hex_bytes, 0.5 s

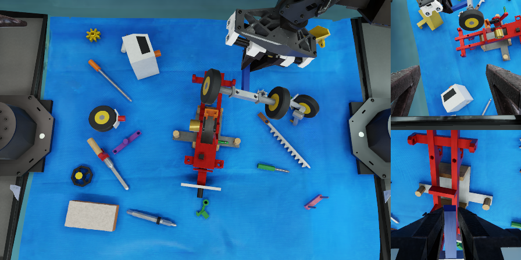R 106 466 240, -32 95 -5, 94 31 -12, 11. L -147 189 174, 77 64 5, -22 35 -91, 63. Camera 657, 1 97 23, 100 -1 0

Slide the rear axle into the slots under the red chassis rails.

B137369A268B8F080DFFF80080080B800800800000
